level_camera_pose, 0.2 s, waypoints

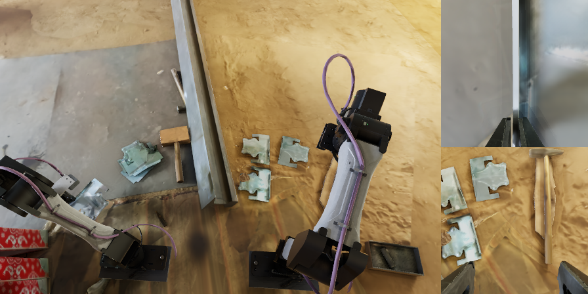R 321 623 392, 21 88 43, 90 -1 -43, 55. L -569 965 369, 23 91 35, 82 1 -57, 5. Camera 1023, 0 85 53, 100 0 0
R580656348521588543590499457055 L358741342523591535582501443005

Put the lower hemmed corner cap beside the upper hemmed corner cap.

L358736343521591536582504442000
